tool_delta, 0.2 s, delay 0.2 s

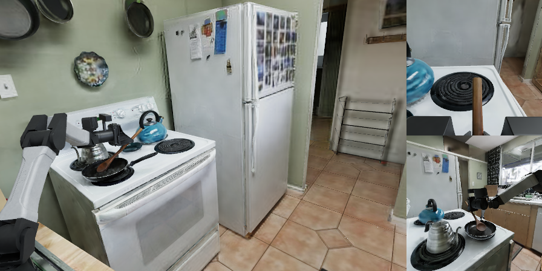R -386 366 1031, 73 12 67, 68 -3 -74, 13. Camera 496, -2 33 94, 100 7 0

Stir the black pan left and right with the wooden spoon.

R494504491501501488487
